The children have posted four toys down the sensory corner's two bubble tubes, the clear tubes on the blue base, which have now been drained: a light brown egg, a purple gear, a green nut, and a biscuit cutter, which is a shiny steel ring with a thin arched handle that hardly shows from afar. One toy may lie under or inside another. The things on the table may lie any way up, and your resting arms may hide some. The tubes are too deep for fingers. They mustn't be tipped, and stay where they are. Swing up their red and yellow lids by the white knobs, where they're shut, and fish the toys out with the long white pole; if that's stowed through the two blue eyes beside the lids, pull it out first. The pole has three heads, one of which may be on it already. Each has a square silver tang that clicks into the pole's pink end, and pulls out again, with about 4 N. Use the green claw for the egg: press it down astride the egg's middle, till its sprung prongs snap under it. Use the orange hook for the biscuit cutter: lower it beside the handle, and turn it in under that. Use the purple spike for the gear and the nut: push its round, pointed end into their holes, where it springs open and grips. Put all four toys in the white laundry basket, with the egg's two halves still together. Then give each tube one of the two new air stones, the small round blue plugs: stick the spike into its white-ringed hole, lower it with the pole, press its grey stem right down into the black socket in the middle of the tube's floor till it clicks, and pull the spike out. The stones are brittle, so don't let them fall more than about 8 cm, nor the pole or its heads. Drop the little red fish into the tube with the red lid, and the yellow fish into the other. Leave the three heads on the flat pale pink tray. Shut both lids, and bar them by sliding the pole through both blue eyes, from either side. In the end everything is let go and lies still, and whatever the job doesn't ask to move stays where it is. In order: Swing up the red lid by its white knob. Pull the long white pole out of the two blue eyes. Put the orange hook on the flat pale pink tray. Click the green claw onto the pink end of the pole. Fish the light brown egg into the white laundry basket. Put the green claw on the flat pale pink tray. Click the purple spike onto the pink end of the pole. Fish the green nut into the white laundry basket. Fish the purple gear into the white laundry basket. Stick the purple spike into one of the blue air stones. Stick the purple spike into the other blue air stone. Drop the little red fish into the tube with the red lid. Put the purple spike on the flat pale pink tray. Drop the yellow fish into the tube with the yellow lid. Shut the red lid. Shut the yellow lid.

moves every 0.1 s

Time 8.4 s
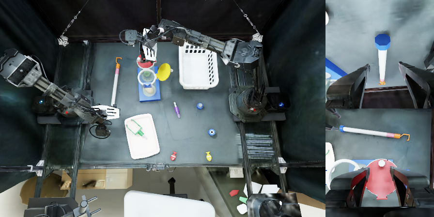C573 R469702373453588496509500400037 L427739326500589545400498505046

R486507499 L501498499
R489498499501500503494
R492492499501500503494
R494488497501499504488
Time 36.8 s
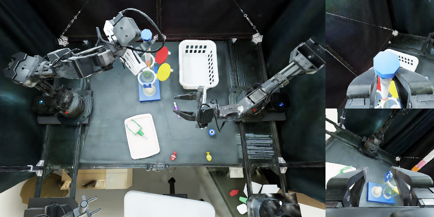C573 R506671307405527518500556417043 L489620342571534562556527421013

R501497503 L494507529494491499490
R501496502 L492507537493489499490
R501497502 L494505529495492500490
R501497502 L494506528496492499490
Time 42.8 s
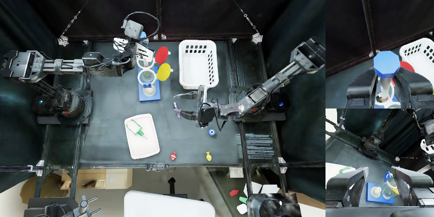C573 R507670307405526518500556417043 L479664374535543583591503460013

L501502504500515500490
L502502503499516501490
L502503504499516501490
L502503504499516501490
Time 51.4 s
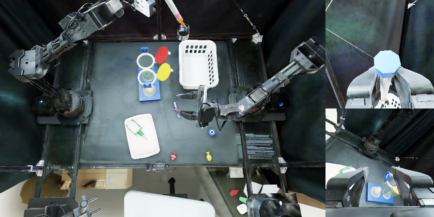C573 R507670308405526518500556417043 L497603379575500566566497425013

L525522511
L524521511499498500490
L524524513498497500490
L521521511498498501490
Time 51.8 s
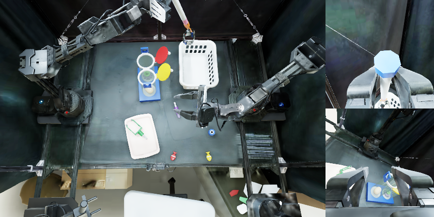C573 R507670308405526518500556417043 L508614383574504568568496427013

L519519511498498501490
L520521512497497501490
L517519511497498501490
L517522510497498501490
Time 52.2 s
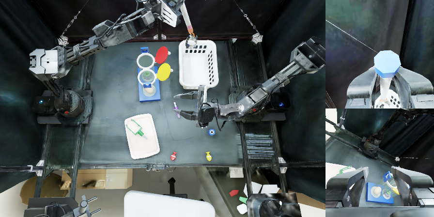C573 R507670308405526518500556417043 L515623386572508569569496428013

L519524511496498501490
L517522511497498501490
L512524509498498500490
L508528508498498499490
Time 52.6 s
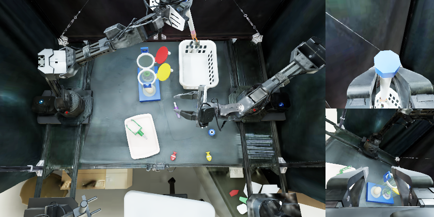C573 R507670308405526518500556417043 L520632388571511570571493430013

L506528505
L503530505
L500528504
L497523503
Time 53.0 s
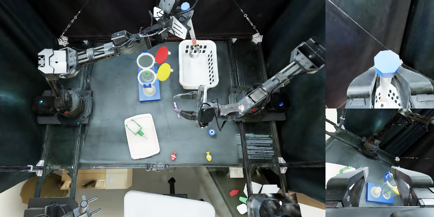C573 R507670308405526518500556417043 L523644389570513570571493430013

L495514503
L493506503
L493503503
L494502503
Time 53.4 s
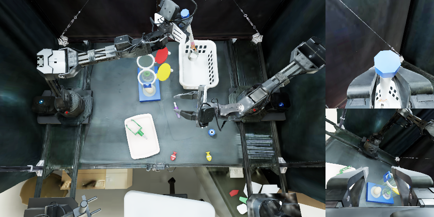C573 R507670308405526518500556417043 L523650389570513570571494430013

L494499502
L494498502
L494498502
L494498502
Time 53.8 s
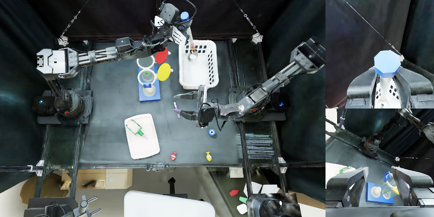C573 R507670308405526518500556417043 L523654389570513570571494430013

L493496503
L494494502
L493491503
L494491502
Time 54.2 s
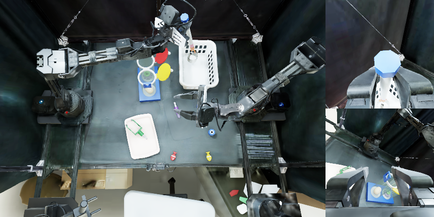C573 R507670308405526518500556417043 L523655389570513570571495430013

L493489502
L493489502
L494490502
L493490503
L494489502
L494489502
L494490502
L493490503
L494489502
L495492502
L496495503
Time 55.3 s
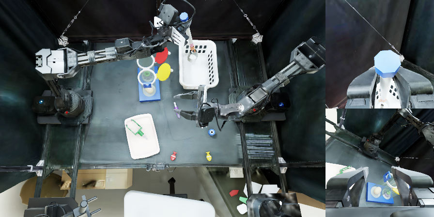C573 R507670308405526518500556417043 L522654389570513570571494430013

L496495503
L496494502
L496495502
L496495502
L496495502
L496495502
L496495503
L496494502
L496494502
L496509502
L495524501
L496523501
L498519500
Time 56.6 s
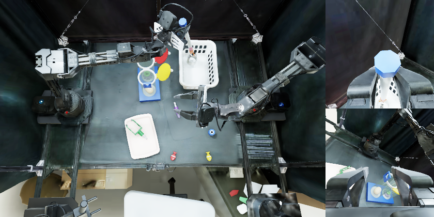C573 R507670308405526518500556417043 L522661389570513570571493430013

L499518499
L500521498
L501522498
L502525498
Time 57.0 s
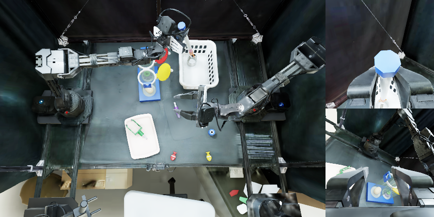C573 R507670308405526518500556417043 L521667389570511570571492430013

L503527497
L508518492
L513509488
L516504486
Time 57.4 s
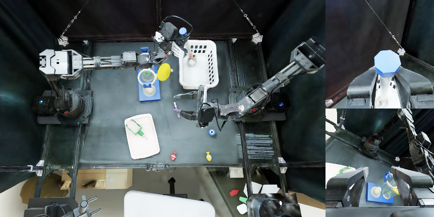C573 R507670308405526518500556417043 L524672386570512570571494430013

L517499484
L516499486
L516500486
L511500491
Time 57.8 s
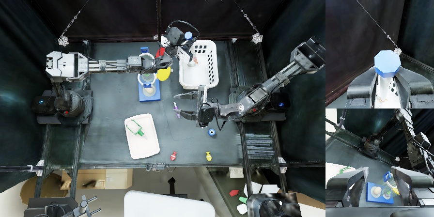C573 R507670308405526518500556417043 L529672382570512570571494430013

L506498495
L502482499
L500467501
L500457500
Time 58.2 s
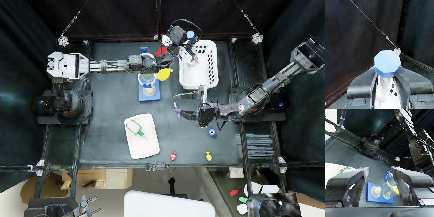C573 R507670308405526518500556417043 L530668381570513570571496430013

L499454500
L497450498499499497490
L495449496499499497490
L487450486499500497490
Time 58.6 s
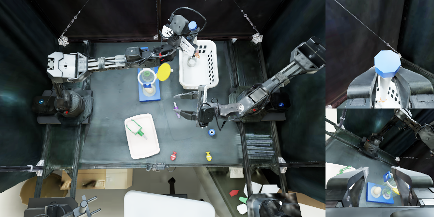C573 R507670308405526518500556417043 L530657381569514571572496431013

L481451474499501497490
L476452467499501496490
L473454465499500496490
L481468477
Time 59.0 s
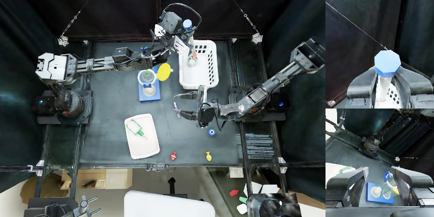C573 R507670308405526518500556417043 L523643370569513571572495431013

L490481489
L495489499
L496490502
L497490501
L497491501
L497490501
L497491501
L497490501
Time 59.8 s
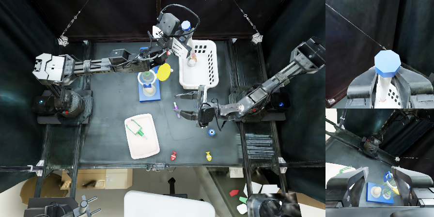C573 R507670308405526518500556417043 L522641368570513571572494431013

L497491501
L497492501
L498493501
L497493501
L498493501
L497493501
L498494501
L498494501
L498494501
L498494501
L498494501
L498494501
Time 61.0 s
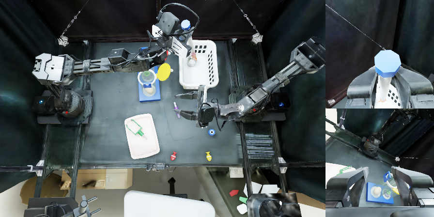C573 R507670308405526518500556417043 L522640368570513571572494430013

L498495501
L499496501
L499498501
hold
